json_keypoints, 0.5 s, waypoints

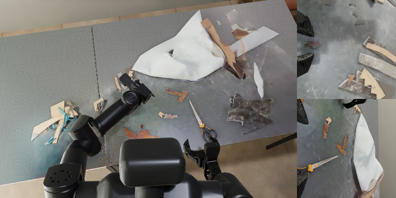R 278 -231 151, 82 10 -56, 12 -99 0, 95. L 499 62 13, 13 14 -98, 71 -70 -1, 37. Camera 1 2 1297, 38 -1 -93, -1 -100 0
{"right": {"points": [179.6, -243.7, 218.1, 271.4, -174.4, 151.4, 285.6, -288.1, 151.2]}, "left": {"points": [483.8, 44.9, 130.8, 519.5, 41.8, 12.8, 479.0, 81.4, 13.1]}}

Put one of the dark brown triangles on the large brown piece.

{"left": {"points": [485.4, 48.5, 129.9, 509.6, 59.2, 12.4, 495.4, 73.2, 12.5]}}
